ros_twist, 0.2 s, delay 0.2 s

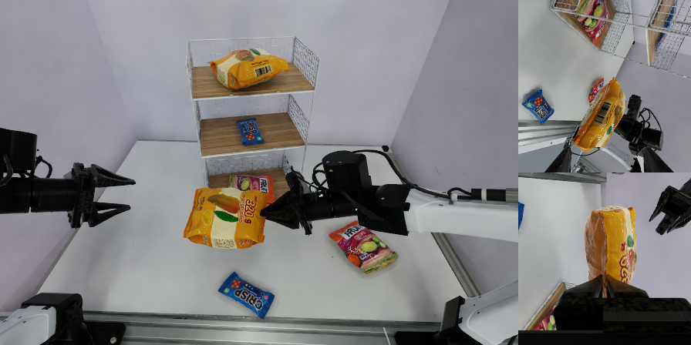R 190 -6 237, 10 93 -36, 5 36 93, 5. L 183 275 292, 49 -72 -49, 44 -28 85, 54. Camera -165 7 668, 75 1 -66, 2 -100 1

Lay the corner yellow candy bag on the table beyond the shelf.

right_twist: {linear: {x: 0.000, y: 0.000, z: 0.000}, angular: {x: 0.00, y: 0.00, z: 0.00}}
right_gripper: {position: 0.000}
left_twist: {linear: {x: -0.001, y: -0.004, z: 0.000}, angular: {x: 0.00, y: -0.01, z: -0.01}}
left_gripper: {position: 0.055}
